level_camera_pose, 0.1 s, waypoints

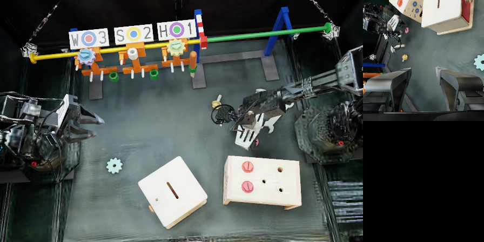R 224 976 323, 21 97 -11, -44 -1 -90, 53. L -239 753 284, 78 62 -2, -56 69 -47, 38. Camera 1003, -2 93 37, 100 2 0
R556744331521597489456499410053 L440688321578562498444569453038

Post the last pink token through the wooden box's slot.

R557745330520597489455499411052 L440688321579562499445569453039
